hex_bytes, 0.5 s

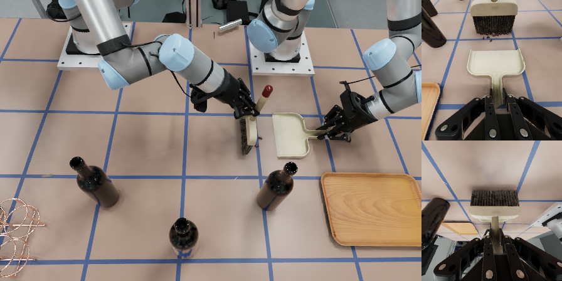R 157 653 477, 71 70 0, 0 0 100, 20. L 408 781 478, -55 83 0, 0 0 100, 27. Camera 801, 4 87 49, 100 -4 0

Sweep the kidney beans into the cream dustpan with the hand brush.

771802890800800800FFD800800800800800800FFF
